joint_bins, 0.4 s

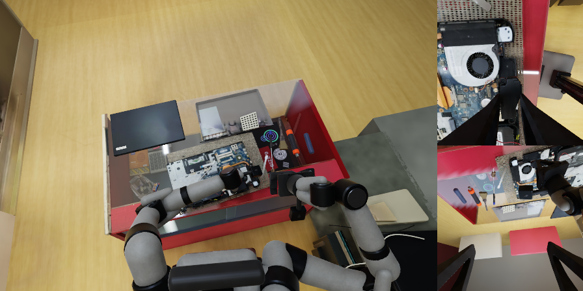R joints 51 84 117 -134 27 -67 -91, 282 -229 361, 58 8 -81, -6 100 5, 89. L joints -34 8 -65 -108 -7 87 -44, 362 -101 72, 3 -23 -97, -97 -22 2, 25. Camera -15 -18 1162, 47 -1 -88, -5 -100 -2

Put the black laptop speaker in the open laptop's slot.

128 128 128 128 128 128 128 252 130 119 127 140 139 125 143 53
